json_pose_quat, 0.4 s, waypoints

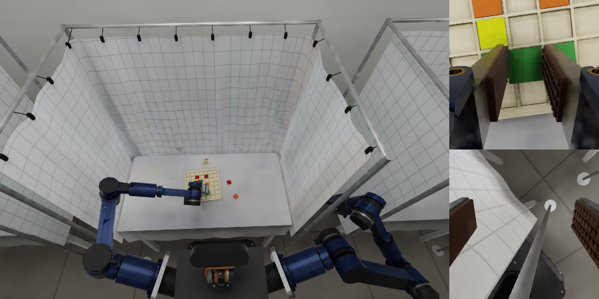R 234 -501 303, 28 1 -96, -64 -74 -20, 63. L 445 106 46, 31 -1 -95, -5 -100 0, 23. Camera -118 -6 1337, 55 -2 -83, -4 -100 0
{"right": {"position": [0.234, -0.501, 0.303], "rotation": [0.056, -0.924, 0.355, -0.132], "gripper": 0.063}, "left": {"position": [0.445, 0.106, 0.046], "rotation": [0.003, 0.987, -0.024, 0.159], "gripper": 0.023}}

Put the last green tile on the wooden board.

{"right": {"rotation": [0.058, -0.923, 0.355, -0.133]}, "left": {"position": [0.446, 0.104, 0.036], "rotation": [0.003, 0.987, -0.020, 0.158], "gripper": 0.016}}
